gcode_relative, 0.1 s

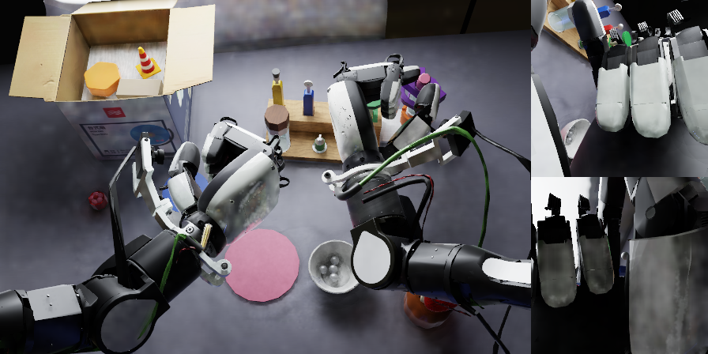R 571 -152 136, 64 -60 -48, -75 -64 -19, 11, tips 40 89 66, 43 52 70, 22 73 5, 37 71 -9, 48 71 -25. L 485 109 143, 58 22 -78, 40 -92 4, 23, tips 45 -96 69, 44 -46 72, 22 -72 11, 34 -72 -3, 47 -70 -18. Camera 136 -7 712, 47 7 -88, 1 -100 -8

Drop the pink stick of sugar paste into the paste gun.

T1 G91 G1 X0.5 Y-0.3 Z0.7 A0.4 B1.7 C0.2 S7.6
T2 G91 G1 X0.0 Y0.0 Z0.0 A0.0 B0.0 C0.0 S29.2
